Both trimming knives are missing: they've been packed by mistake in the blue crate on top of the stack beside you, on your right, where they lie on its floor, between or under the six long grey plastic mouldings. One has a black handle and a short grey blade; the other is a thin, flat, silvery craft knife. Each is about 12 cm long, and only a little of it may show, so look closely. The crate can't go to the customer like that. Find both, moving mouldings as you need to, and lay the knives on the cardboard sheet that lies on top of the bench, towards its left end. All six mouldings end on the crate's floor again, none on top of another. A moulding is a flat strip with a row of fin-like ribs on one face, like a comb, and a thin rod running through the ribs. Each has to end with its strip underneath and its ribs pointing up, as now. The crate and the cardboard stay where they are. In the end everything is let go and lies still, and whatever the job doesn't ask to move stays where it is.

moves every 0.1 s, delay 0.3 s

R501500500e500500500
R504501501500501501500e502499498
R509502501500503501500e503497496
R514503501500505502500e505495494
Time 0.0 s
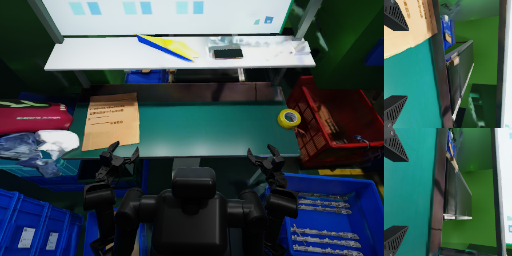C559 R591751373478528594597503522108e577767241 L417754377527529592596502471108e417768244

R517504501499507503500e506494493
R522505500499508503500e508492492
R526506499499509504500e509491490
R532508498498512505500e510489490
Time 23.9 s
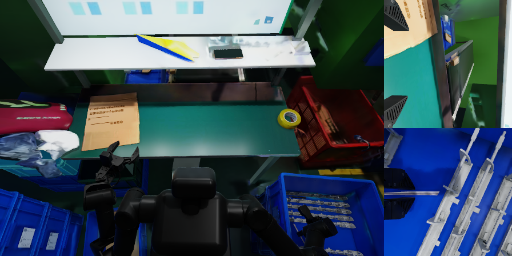C559 R672858269497599490594506532014e613739239 L417754377527529592596502471108e417768244

R498503500
R498501499
R498501499
R498501500
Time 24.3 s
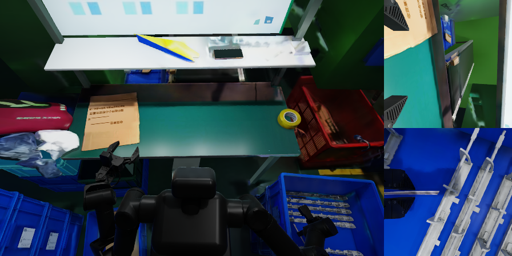C559 R672858269497599490594506532013e613740239 L417754377527529592596502471108e417768244

R498501500
R498501500
R498501500
R498501500
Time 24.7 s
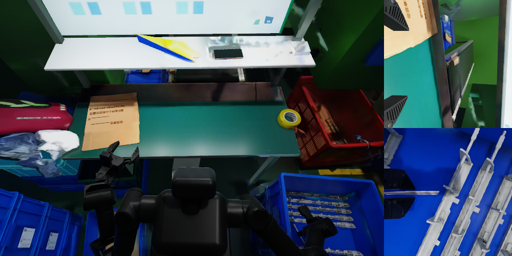C559 R672858269497599490594506533014e613739239 L417754377527529592596502471108e417768244

R498501500
R498501500
R498501500
R498498499
R498495499
R500496500500500500486
R502498501500500499486 Le494495496
R501499501500500500492 Le494495496
L498502499
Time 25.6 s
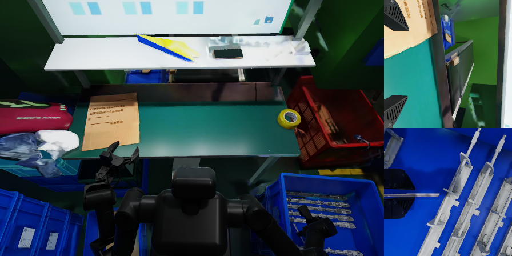C559 R671858268497599490594506533011e613739238 L417754377527529592596502471108e417768244

R502499500
R502499500
R502484503505502500500 L507499503498502496494
R502469507510503501500 L516498505497504491494
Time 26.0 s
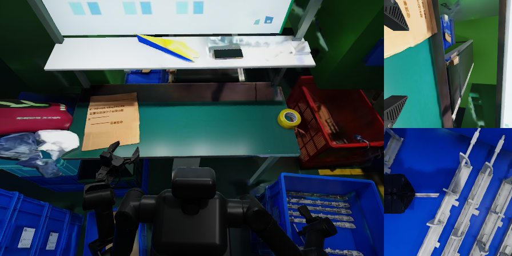C559 R671857269497599490594506533000e613739237 L417754377527528592596502471108e416767243

R504466505511503500500 L516495506498504491495
R505467507511503500500 L515496506498504491491e488501512
R504465510511503501500 L516496507497504491493e486500512
R506463512511503500500 L516498506496504491495
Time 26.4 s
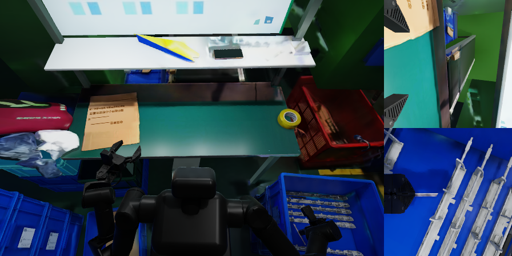C559 R671850271496600499595504531000e611736233 L422754378533529590594493467103e415769247

R505478507507502499500 L509498504499502495500
R504479509507501500500 L509497504499502495493
R503472516510502501500 L516498504497504491493e494502512
R507466517512503500500 L517496507497504490495e493502515
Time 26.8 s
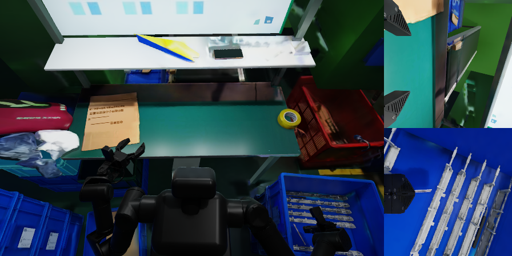C559 R672837274495599515596501527000e606732226 L428752381542528587591480463096e411770253

R505479510507501499500 L509499504498502495500
R506480511507501499500 L510498504499503495493
R505473518510502501500 L515498505497504491493
R507468521512503500500 L517497506497504490494
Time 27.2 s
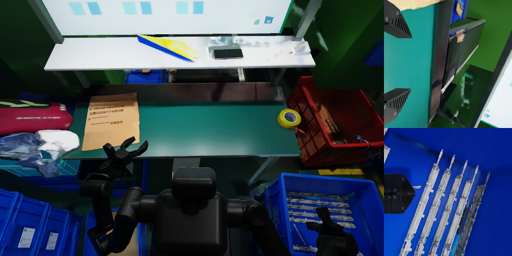C559 R673827280495596528597498525000e604731223 L434751382549526583586468460089e410771258

R505480514508501499500 L509497505499502495500
R504481514507501500500 L510498504498503494493e496500507
R505474521510502501500 L516498505497504491494e495500509
R508469525512503500500 L517498506497504491495
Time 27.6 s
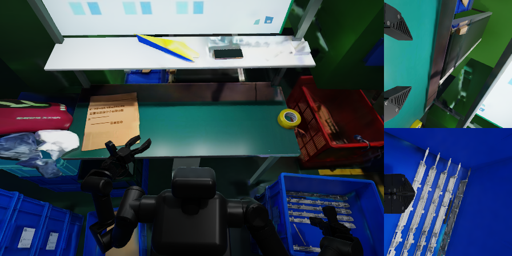C559 R674818286495592539597496522000e602731222 L439750383555523580580459457083e410773262

R505481515508502500500 L511498504498503494500
R504482515507501500500 L510498504498503494493
R505476522510502501500 L515498505497504492493
R507471526512503500500 L518497506497504490495e499501509
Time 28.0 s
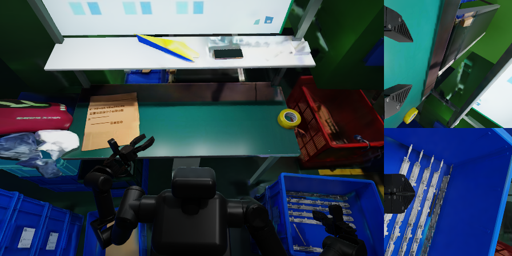C559 R676809293495586551598494519000e601733222 L445749385561519577573448455077e410774266

R505482516507502500500 L511498504498502494500e496499502
R505482517507502500500 L511501503498503495493
R506476524510502501500 L515499504497504492493
R506472528512502501500 L518497505497505490495
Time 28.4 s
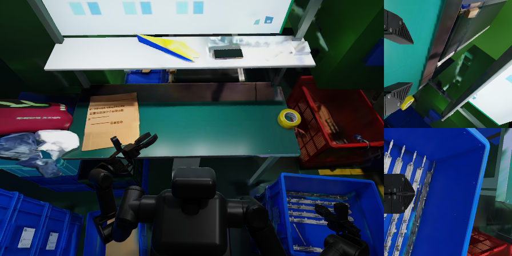C559 R677800301496579562599493515000e601735223 L450748387567515573564439453071e410775270

R505482517507502500500 L511499504498503494500
R505483517507502500500 L512499504498503494493
R505477524510502501500 L516497505497504491493
R506473529512503501500 L519497505496504490495
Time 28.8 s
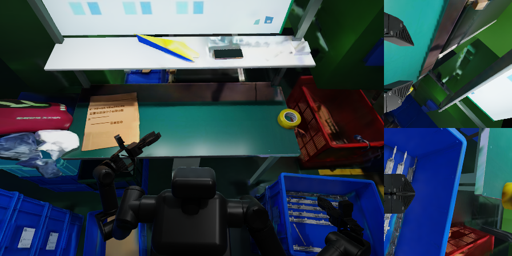C559 R679792309497570571599493511000e601737225 L456748388572510569555431453064e411775273

R504482518507502500500 L511498504498502494500e498499503
R504483518507502501500 L511498504499503494493e497499503
R506478525510503501500 L516499503497505492493
R506473530512503501500 L519498505496505490495
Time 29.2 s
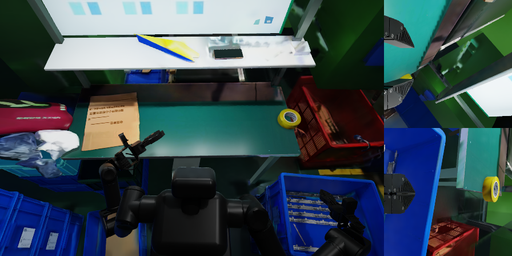C559 R681785317499561579600493507000e602740227 L461746390576504565545424453058e413777276

R503483519507502501500 L511498504498502494500
R503483519507502501500 L511498504498502494493
R505477525510503502500 L515497505497504491493e501500506
R505473530511503502500 L519497505497505490495e501500508
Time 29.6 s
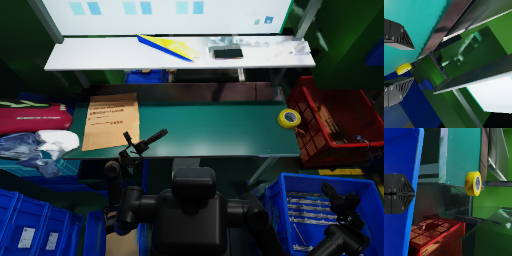C559 R682777326501551586600495502000e602744230 L467746391579498561534418454052e414777279

R503483519507502501500 L512499503498503495500
R503483519507502501500 L512498503498503494493
R504479525509503502500 L515497505497504491493
R503475531511503503500 L519497505497505490495
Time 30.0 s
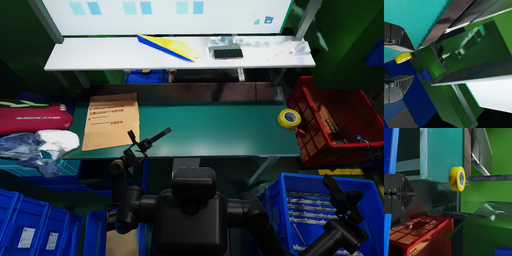C559 R684770335503540591600497497000e603747235 L472745393581492557522413456046e415778281

R501484520507502502500 L512497503499503494500e497499504
R501485520507502502500 L512497503498503494493e496498503
R503480526509504503500 L516499503497504492493
R502478529510503503500 L518498505497504491495
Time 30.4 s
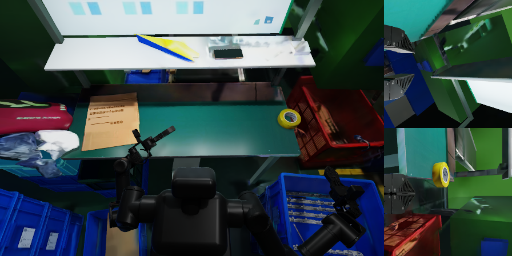C559 R686763344507530595600501493000e604751239 L478743395583484554510410458039e418779284

R500484520507501502500 L512497503498503494500
R501488516505502502500 L509497503499502495493e496498504
R502488515505503503500 L509498503499502495493e495498504
R499487515506501502500 L510500501498503496495
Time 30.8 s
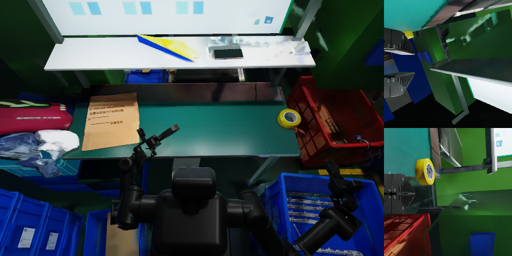C559 R687756353510519598599506489000e605754245 L483743396583478551499408461033e419779286

R500490513505501501500 L508499501498502496500
R501492510503501501500 L506499502499502497500
R501493508503501502500 L506499502e495498504
R501493507 L504498501500501498500e493498502
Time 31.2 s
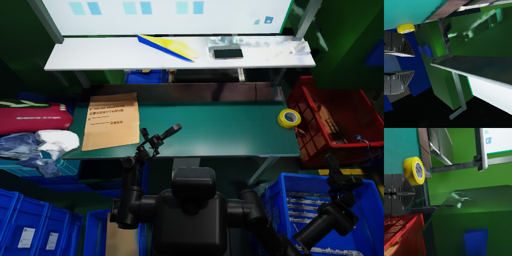C559 R687752359513512598598510486000e605757249 L486742397583473549491407464027e418778288

R500495506502501501500 L505499500499501498500
R500494506 L505500500499501498500
R499495506502500501500 L504500501500501498500
R500495506 L503499501
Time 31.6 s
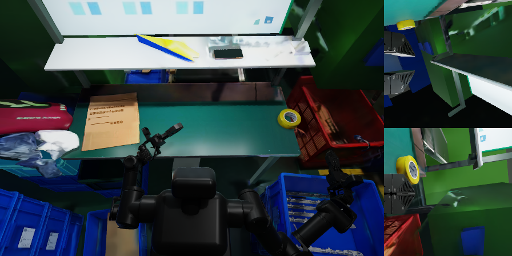C559 R688750362514510599598512485000e605758251 L488741398583471548488407464027e418778289

R501497504 L502499501e495498502
R501498501 L502499500e495498501
L502499499
L501498499
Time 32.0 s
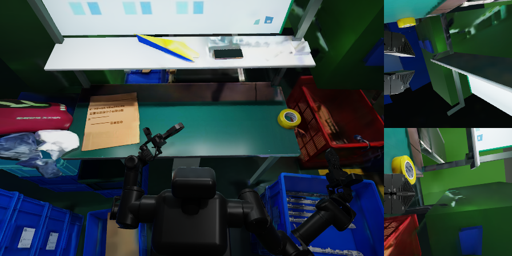C559 R687748364515508599598513485000e605758252 L489742398583470547486407465027e418778289

L501498499
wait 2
R499508487496498498515
R498517475492496496515
R501522468490497495513
R501515479493498497505
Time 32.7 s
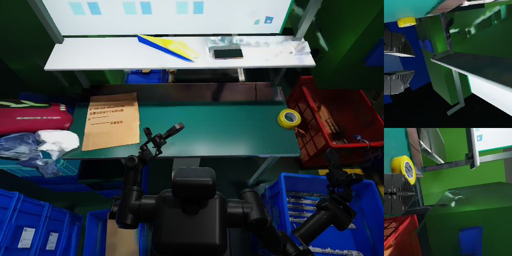C559 R686749363512509599598512487002e605757251 L489741398583469547486407465027e417778289

R500515479493498497500
R498519473490497496500
R499523468488497496500
R499515478493498497500
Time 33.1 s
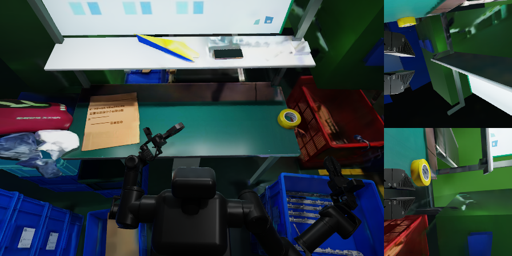C559 R686755354509519598599506490014e605754245 L489741398583469547486407465027e417778289

R499515478493498497500
R497520473490496497500
R498522468488496497500
R500515478492498498500
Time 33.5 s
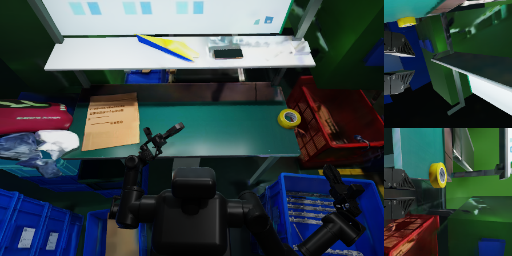C559 R685762344506530595600500494014e604750239 L489741398583469547486407465027e417778289

R499515478492498498500
R496520473490497497500
R497523468488497497500
R498516478492498498500
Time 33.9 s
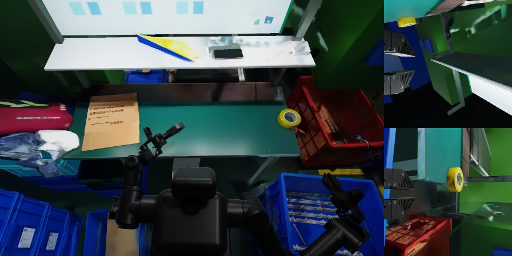C559 R684769334502542591600497499014e604746234 L489741398583469547486407465027e417778289

R498515479492498498500
R496520473490497498500
R496524469488497499500
R497517479492498499500
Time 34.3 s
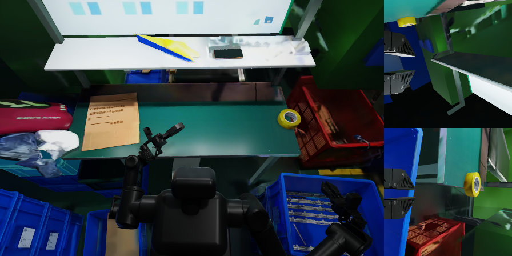C559 R682776325500553585600493504014e603742229 L489741398583469547486407465027e417778289

R496517480491498499500
R495523474489498499500
R494525470487497499500
R495516481492498499500
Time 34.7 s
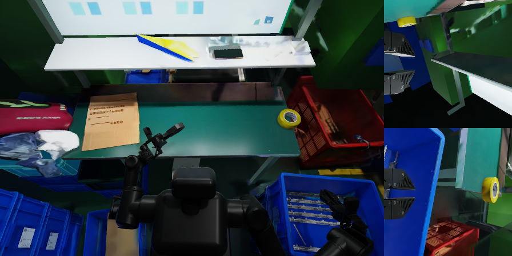C559 R681783315498564577599492509014e602739226 L489741398583469547486407465027e417778289

R496516481492498499500
R494522475489497499500
R493525471487497499500
R493526471486497499500
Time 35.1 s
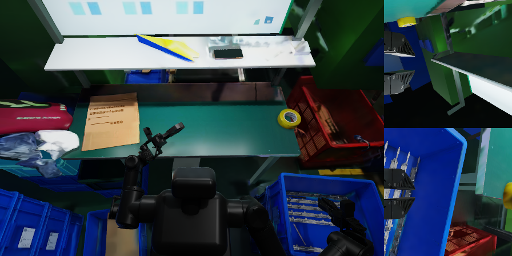C559 R679791306497574567599492513014e601735223 L489741398583469547486407465027e417778289

R493527473486497500500
R493525475487497500500
R494526475487497499500
R494528475486497499500
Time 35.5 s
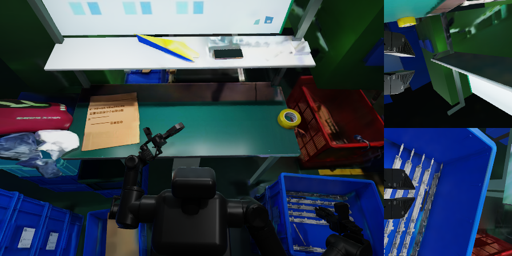C559 R677802294496586550598494518014e601731221 L489741398583469547486407465027e417778289

R493525479487497500500
R494526480487497500500
R494529479485497499500
R494525483487497500500
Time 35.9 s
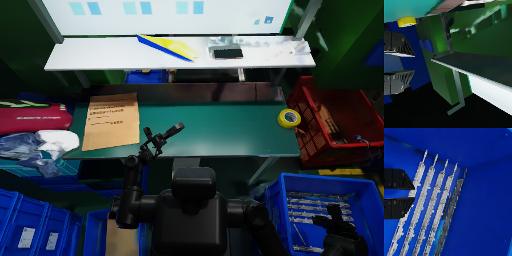C559 R675811285496593536597496522014e602728221 L489741398583469547486407465027e417778289

R494525486488496500500
R497526486487496499500
R496524487488497500500
R498514492493498500500
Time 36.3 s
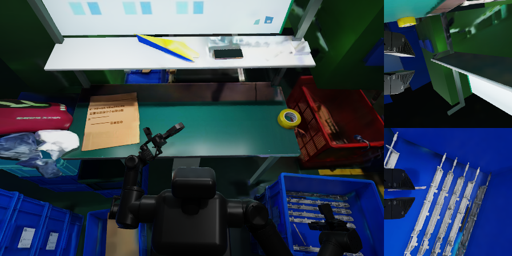C559 R673822278495598518596500526014e606726222 L489741398583469547486407465027e417778289

R499513495495499499500
R500514495494498499500
R498513498494498500500
R500511498495499500500
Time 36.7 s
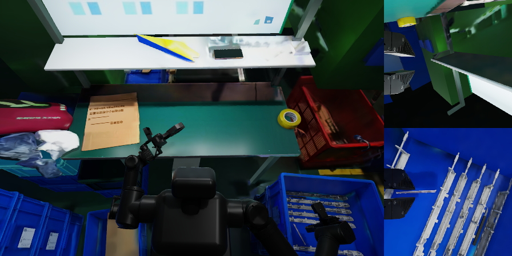C559 R672829274496600504596503529014e610726226 L489741398583469547486407465027e417778289

R500509498496498500500
R500508498496498499500
R500508498497499499500
R499508499497499500500
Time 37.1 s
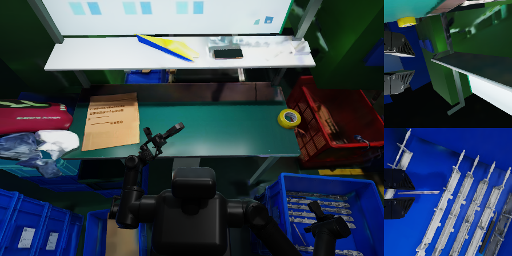C559 R672834273496600497595505531014e612726229 L489741398583469547486407465027e417778289

R500507498497499500500
R500504499
R500501498
R500500499
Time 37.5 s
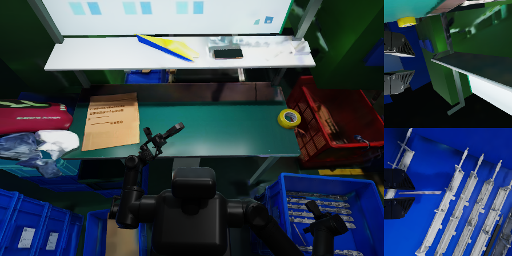C559 R672837272497600492595505532014e614727231 L489741398583469547486407465027e417778289

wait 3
R499515497
R499529494
R497531493500500500500
R498525496
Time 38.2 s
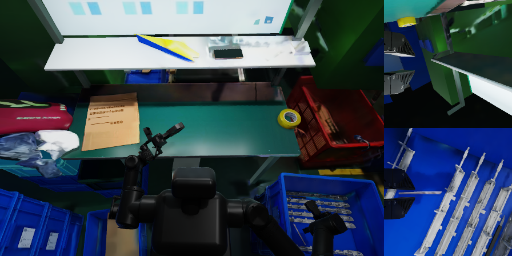C559 R672838272498600491594505532014e614728232 L489741398583469547486407465027e417778289

R498521498
R499518498
R500515499
R500512499
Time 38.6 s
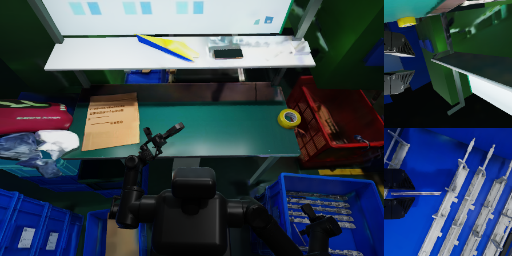C559 R672849270498600492594505533014e614733234 L489741398583469547486407465027e417778289

R500510499
R500508499
R500505500
R500505500
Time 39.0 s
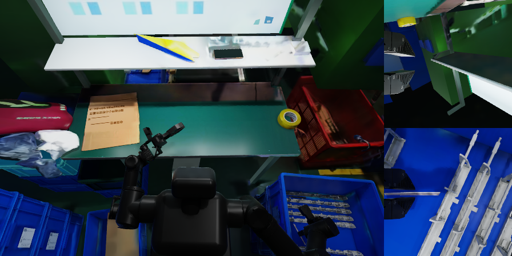C559 R672855269498600492594505532014e614736237 L489741398583469547486407465027e417778289

R500507500
R500508499
R500504500
R500502500
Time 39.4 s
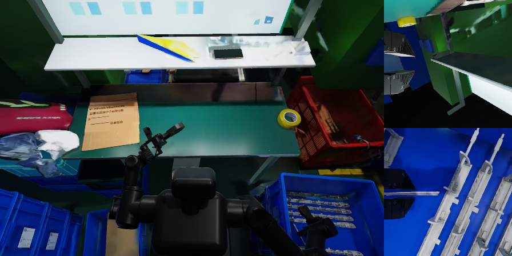C559 R672857269498600492594505532014e614738238 L489741398583469547486407465027e417778289

R499502500
R499502500
R499502500
R499502500
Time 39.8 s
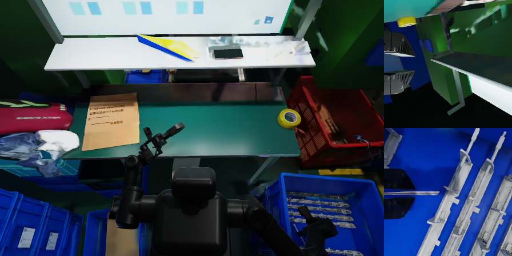C559 R672858269498600491594505532014e614738238 L489741398583469547486407465027e417778289

R499502500
R499502500
R499502500
R499502500
R499502500
R499502500
R499502500
R499501500
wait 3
R499501500500499499486
R499501500500499499486
R498501499500500500492
R498501498500500501495
R498501498500500501495
R498501498500500500495
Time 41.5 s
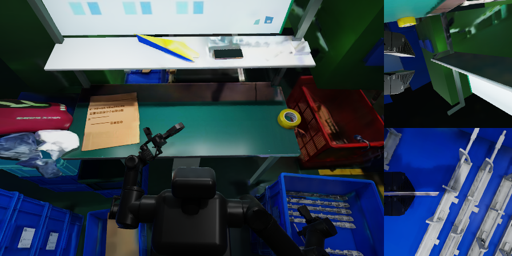C559 R672858269499600492594504533006e614738238 L489741398583469547486407465027e417778289

R498488498
R498476498
R501482500
R501494500
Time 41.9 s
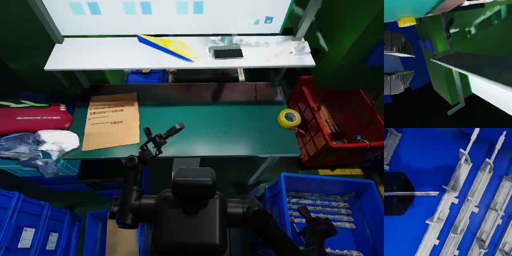C559 R672858269499600492594504533006e613738238 L489741398583469547486407465027e417778289

hold
hold
hold
R500477504507502501495
